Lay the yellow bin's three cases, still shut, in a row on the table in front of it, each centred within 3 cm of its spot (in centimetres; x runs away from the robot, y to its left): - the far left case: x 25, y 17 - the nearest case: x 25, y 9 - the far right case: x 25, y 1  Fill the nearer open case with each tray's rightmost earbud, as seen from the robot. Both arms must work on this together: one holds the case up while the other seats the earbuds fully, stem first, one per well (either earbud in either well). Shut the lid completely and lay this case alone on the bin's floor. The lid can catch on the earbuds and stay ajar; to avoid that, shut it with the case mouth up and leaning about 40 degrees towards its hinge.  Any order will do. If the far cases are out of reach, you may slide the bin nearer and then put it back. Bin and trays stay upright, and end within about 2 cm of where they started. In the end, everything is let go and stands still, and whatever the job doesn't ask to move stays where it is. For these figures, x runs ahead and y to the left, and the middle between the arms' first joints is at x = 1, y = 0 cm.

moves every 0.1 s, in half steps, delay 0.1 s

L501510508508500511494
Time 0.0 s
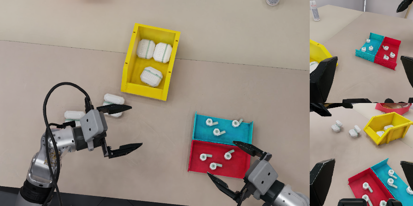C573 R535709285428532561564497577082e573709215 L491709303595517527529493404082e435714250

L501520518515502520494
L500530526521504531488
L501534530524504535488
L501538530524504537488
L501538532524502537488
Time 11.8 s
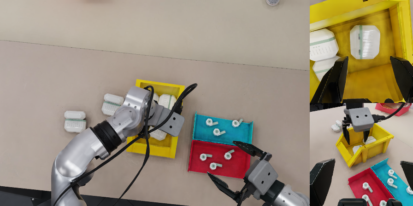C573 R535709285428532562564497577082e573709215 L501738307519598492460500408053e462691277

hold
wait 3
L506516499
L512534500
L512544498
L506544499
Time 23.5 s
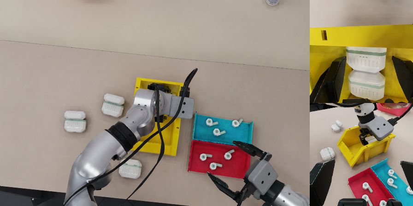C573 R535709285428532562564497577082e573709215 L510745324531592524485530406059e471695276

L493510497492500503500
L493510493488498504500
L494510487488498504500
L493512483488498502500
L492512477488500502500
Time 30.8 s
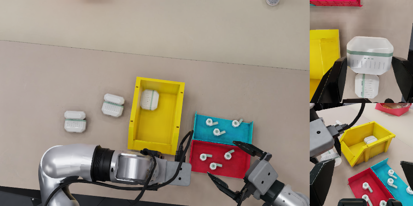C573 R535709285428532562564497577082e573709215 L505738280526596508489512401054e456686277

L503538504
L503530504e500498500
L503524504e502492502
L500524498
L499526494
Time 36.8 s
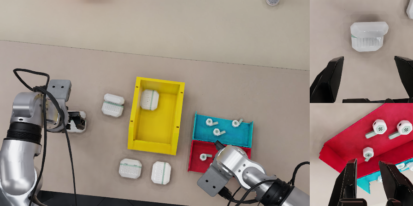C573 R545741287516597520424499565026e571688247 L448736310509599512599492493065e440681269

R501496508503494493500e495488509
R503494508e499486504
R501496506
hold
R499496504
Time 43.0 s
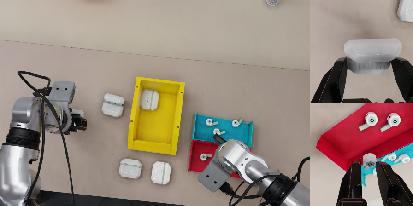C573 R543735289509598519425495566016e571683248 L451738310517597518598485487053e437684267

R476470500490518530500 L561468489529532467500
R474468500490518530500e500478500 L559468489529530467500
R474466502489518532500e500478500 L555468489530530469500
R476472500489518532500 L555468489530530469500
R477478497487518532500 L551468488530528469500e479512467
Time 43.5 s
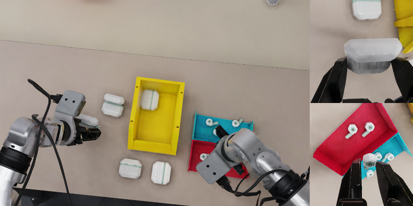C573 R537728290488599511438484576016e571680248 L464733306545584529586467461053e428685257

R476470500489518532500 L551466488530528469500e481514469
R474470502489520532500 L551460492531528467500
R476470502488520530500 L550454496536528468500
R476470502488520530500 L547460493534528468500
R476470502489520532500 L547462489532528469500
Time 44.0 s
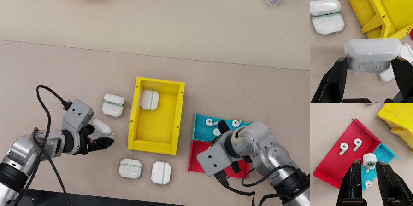C573 R532722290469595507451478584016e571679248 L473729302566568531570459441053e425686252

R476470502489520532500 L547462487532528469500
R476468504489520532500e503492495 L545464487532528471500
R476468504489520532500e503490495 L544464485532528471500
R476470502489518532500 L544464485530528471500
R476472502487518532500 L544466481528528471500
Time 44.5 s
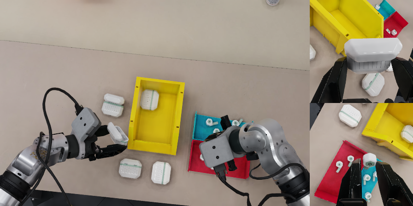C573 R526714290447585506469475592016e572678247 L483722298586543526544460419053e424690249

R476468504489518532500 L544468481530528469500
R476468504489520532500 L541470479528528469500
R476468504489520532500 L540470482528528471500
R476468502489520532500 L537472480528526471500
R474466502489518532500 L537474478528526471500
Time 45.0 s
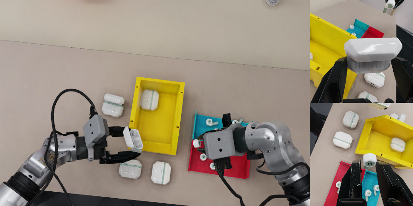C573 R521707291431571508488477596016e573679245 L494716294597519512517470406053e426697250

R474466502489518532500 L537476478528526471500
R474466502489518532500 L535478478526526474500
R476468502489518532500 L535476478526526474500
R472470502488516530500 L533478479524526474500
R464474506490514528500 L531480479525524476500
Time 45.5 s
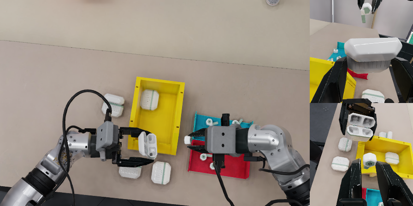C573 R516701291419557513504482598016e574679244 L502711290600499496496485401053e431705253

R462482506493512519500 L522486482517518481500
R464490504494508515500 L514492488512512488500
R472494502495506509500 L509494491509508491500
R480496503497504507500 L505494493507506493500
R484500502 L501496494
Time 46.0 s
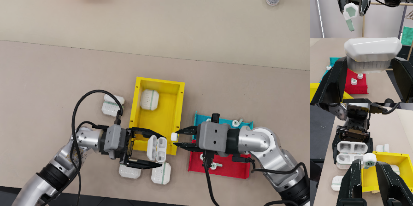C573 R509698292414547517512487598016e573680246 L506709287598489484484497401053e436709256

R484498502 L499496496
R482500501 L499496496
R482500503 L499496496
R480502503 L499496496
R486502502 L499496496
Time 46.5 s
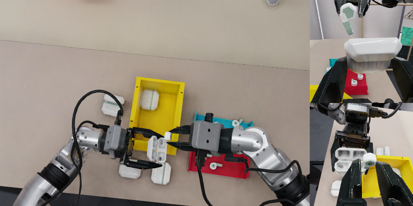C573 R505698293413546517513487598016e572681247 L506709287598488483483498402053e436710256

R494502501 L500496498
hold
hold
hold
hold
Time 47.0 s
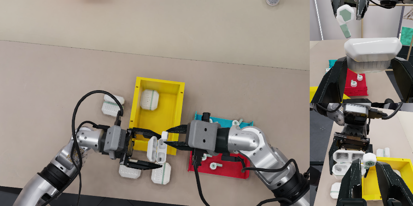C573 R505698293413547518513487598016e571681248 L506709287598488483482499402053e436710256

hold
R498510498498494500500
R493518497500488498500
R495522495500488498500
R502526498502496498500
R503524495
R503522493
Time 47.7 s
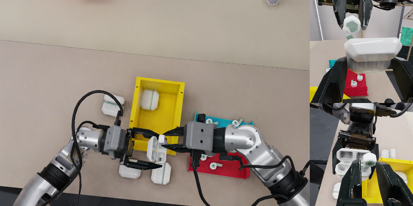C573 R503701292412546512508489599016e570683249 L506709287598488483482499402053e436710256

R503516495
R504516497
R502518498
R502516498
R501516496
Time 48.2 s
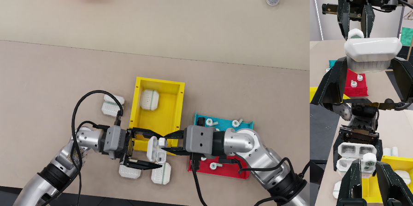C573 R503704291412546512508489599016e571684248 L506708287598487483482499402053e436710256

R501518494
R503516495
R504510497
R504506499
R502506500
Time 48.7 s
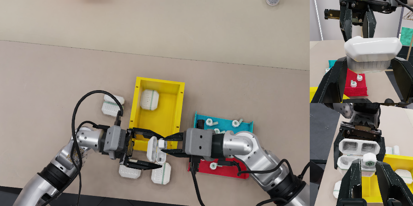C573 R503706290412546512508488599016e571685248 L506708287598487482482499402053e436710256

R502506500
R502506500
R502504500
hold
hold
hold
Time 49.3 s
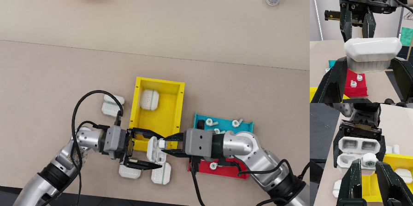C573 R503706290412547513508488599016e571685248 L506708287598487482482499402053e436710256

R502500500500500500514
R502500500500500500508
hold
hold
hold
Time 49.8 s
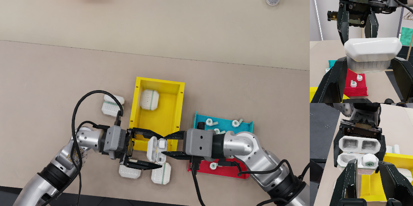C573 R504706290412547513508488599024e572685247 L506708287598487482482499402053e436710256

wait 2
R528494500499498496500
R557486499501498492500
R564502510503496477500
R553520518505492465500
R544540525503490455500
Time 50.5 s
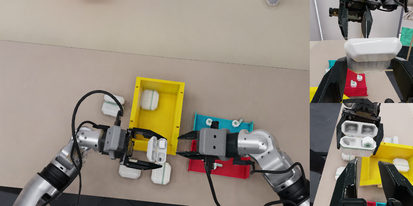C573 R513706291418556510503486599024e573682246 L506708287598487482482499402053e436710256

R551550527501492451500
R553552526501494451500
R553550528502494449500
R551548527502494449500
R551546529505492451500
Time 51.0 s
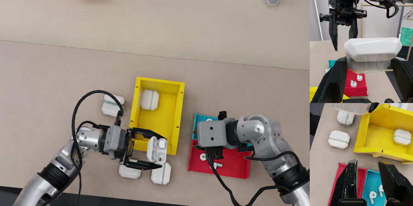C573 R522716295439579506492486599024e569680251 L506708287598487482482499402053e436710256

R555546528505492451500
R555546528505492451500
R555544528504492449500
R555542528504492449500
R555542530504492449500
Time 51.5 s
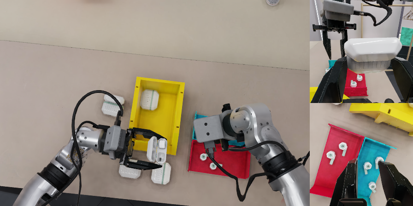C573 R534727301473596505479489597024e563680256 L506708287598487482482499402053e436710256

R555540530505492451500
R555538530505492451500
R551532527505494455500
R542522522505496465500
R536516521504496471500
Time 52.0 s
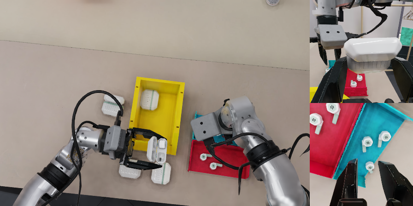C573 R542735305502600505471496596024e558681260 L506708287598487482482499402053e436710256

R529512520504496475500
R527510518505496477500
R524506514505498479500
R520506513503498483500
R518506511504498485500
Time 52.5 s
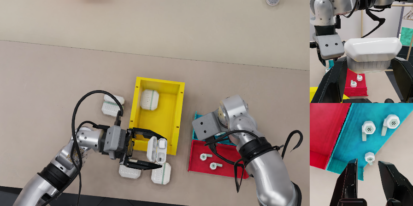C573 R547739308517598507467499594024e554683262 L506708287598487482482499402053e436710256

R518504513504498485500
R520506511503498483500
R516506510502500486500
R513502506503500491500
R511500504
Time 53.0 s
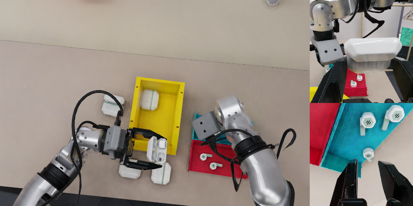C573 R549740309524597508465501594024e552684263 L506708287598487482482499402053e436710256

R509498503
R507498503
R507498503
R505498503
R503496504
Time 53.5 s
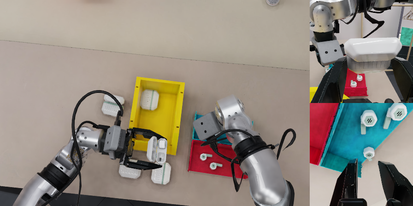C573 R550741309526596508465501594024e552684263 L506708287598487482482499402053e436710256

R500496502
hold
hold
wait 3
R507510503500496498500
R511520506500492498500
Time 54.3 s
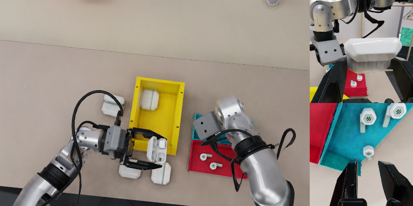C573 R550740310526596509465500594024e552684263 L506708287598487482482499402053e436710256

R513524506500490500500
R510526500498494500500
R508522499
R508522499
R506522499
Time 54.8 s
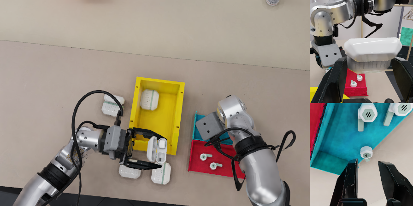C573 R552744311526596511461500592024e551686264 L506708287598487482482499402053e436710256

R506524499
R506520497
R506514497
R505510495
R503508495
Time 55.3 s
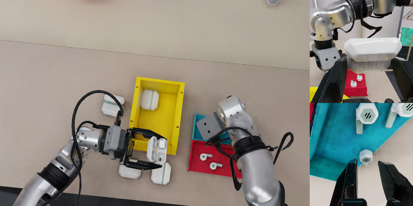C573 R553746312526596511461500592024e550688264 L506708287598487482482499402053e436710256

R503508493
R503508493
R501508494
R501506496
R502504498
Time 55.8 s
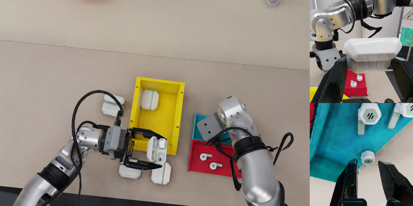C573 R553747312526596511461500592024e550688264 L506708287598487482482499402053e436710256

hold
hold
hold
hold
R498500500500498500494
R498500500500498500494
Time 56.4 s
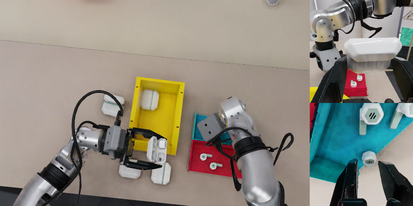C573 R553747311526596510461501592023e550688264 L506708287598487482482499402053e436710256

R500500500500498500488
R500500500500500500490
R500500500500500500491
R500500500500500500494
R500500500500500500494
